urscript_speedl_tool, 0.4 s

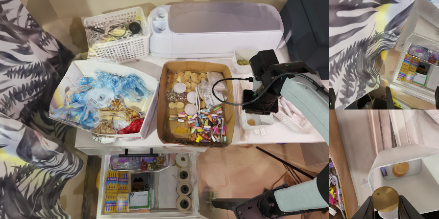R 296 664 276, 7 100 5, 99 -6 -15, 25. L -392 459 -16, -18 88 44, 92 0 39, 98. Camera 776, 0 92 39, 100 0 0

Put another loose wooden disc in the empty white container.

speedl(in_tool([-0.003, 0.054, 0.001, 0.00, -0.02, -0.02]), a=5) # right
rq_move(198) # right
speedl(in_tool([0.000, 0.000, 0.000, 0.00, 0.00, 0.00]), a=5) # left
rq_move(0) # left
